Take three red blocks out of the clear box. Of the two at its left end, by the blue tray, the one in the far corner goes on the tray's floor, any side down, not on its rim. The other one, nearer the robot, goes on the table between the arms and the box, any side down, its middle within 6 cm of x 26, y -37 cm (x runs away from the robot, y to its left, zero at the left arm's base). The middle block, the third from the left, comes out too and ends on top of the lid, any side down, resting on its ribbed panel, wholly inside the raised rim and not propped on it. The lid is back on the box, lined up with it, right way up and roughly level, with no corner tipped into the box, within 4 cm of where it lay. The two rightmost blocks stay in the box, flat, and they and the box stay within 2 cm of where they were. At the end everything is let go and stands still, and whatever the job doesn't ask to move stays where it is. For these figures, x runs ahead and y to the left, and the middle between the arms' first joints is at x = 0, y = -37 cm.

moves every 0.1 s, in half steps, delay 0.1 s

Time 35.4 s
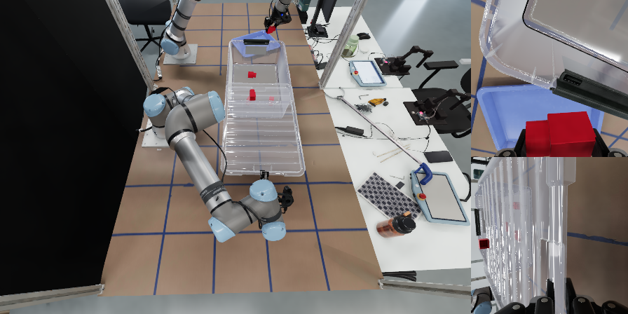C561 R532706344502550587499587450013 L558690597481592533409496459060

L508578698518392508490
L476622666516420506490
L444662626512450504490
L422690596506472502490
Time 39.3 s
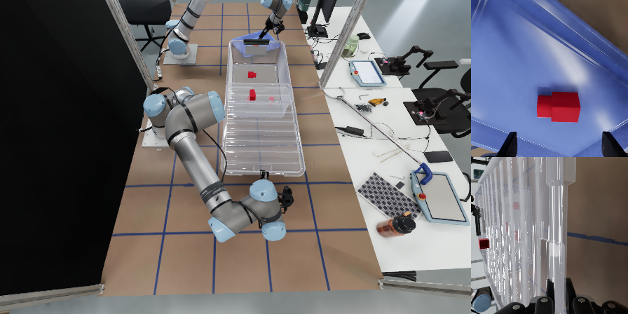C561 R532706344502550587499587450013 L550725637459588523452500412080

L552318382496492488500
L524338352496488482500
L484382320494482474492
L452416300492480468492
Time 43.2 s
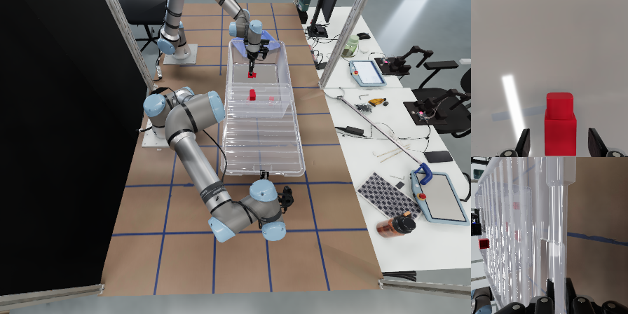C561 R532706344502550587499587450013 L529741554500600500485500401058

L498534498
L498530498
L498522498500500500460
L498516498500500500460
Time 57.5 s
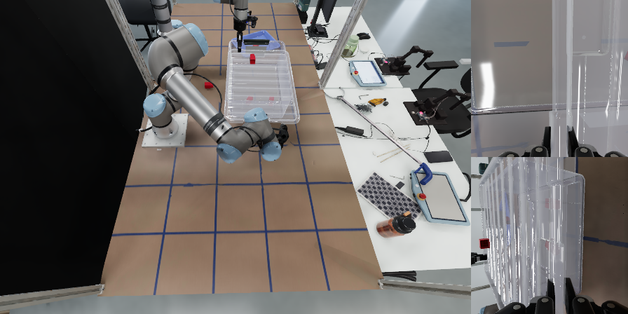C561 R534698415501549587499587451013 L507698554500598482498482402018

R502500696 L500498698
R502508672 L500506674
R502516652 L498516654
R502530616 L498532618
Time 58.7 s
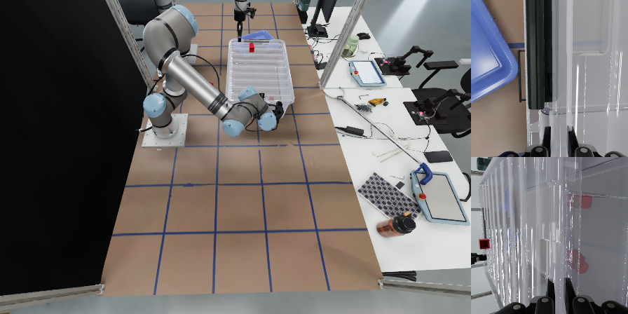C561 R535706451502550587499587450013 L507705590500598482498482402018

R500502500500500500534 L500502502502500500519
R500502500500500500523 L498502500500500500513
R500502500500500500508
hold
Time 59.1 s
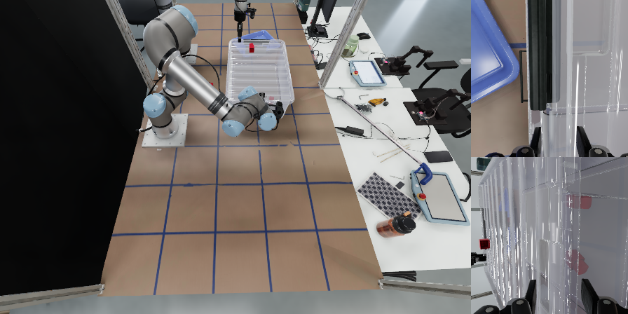C561 R535706451502550587499587450046 L507705591500598483498483402037

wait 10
R500486476 L502470506
R500472452 L502442510
R498436416 L502390528
R498404388 L502350546
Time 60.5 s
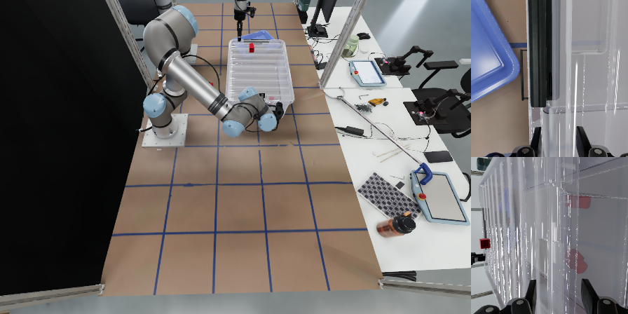C561 R535705449502550587499587450046 L507703591500598482498482402036

R498384394 L500342558
R498374408 L500346564
R498400436 L498388550
R498430460 L498426536
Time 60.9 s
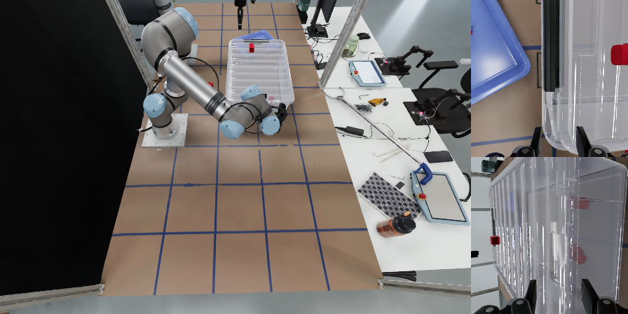C561 R535693437501549587499587451046 L507685597500598483498483402036

R498458478 L498458520
R500478488 L498480510
R500488494 L500490504
R500494498 L500496502
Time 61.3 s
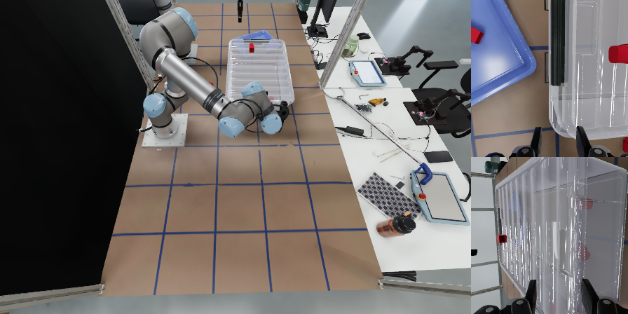C561 R535687434501549587499587451046 L507679601500598483498482402036

hold
hold
hold
hold
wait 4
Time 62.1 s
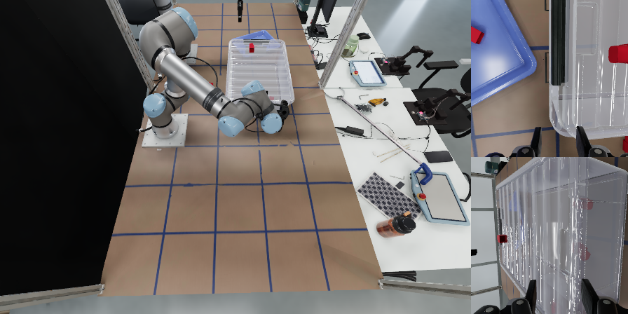C561 R535686433502550587499587450046 L507678601500598482498482402036

hold
hold
hold
hold
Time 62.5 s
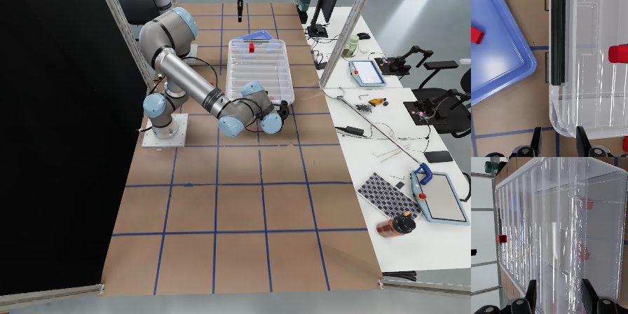C561 R535686433502550587499587450046 L507678601500598482498482402036

hold
hold
hold
hold
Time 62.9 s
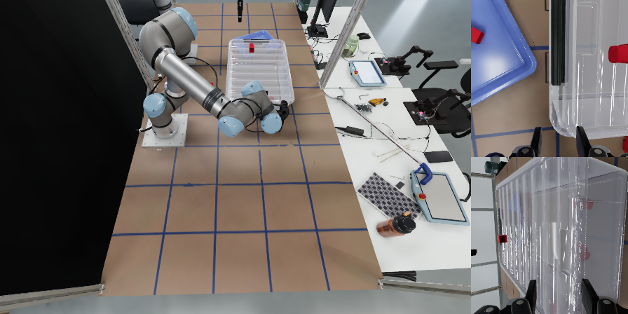C561 R535686433502550587499587450046 L507678601500598482498482402036

done
